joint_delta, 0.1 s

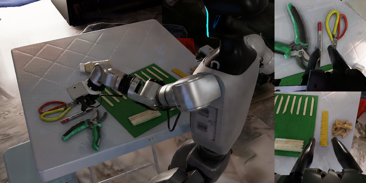R joints 38 -34 -32 -56 81 65 -35, 160 -235 54, 63 -9 -77, -18 -98 -2, 39. L joints -59 -11 41 33 -39 22 70, 406 164 46, 39 29 -87, 91 -28 31, 18. Camera -216 632 746, 48 -60 -65, -78 -62 0

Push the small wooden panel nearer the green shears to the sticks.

R500500500500500500500501 L500500500500499501500498
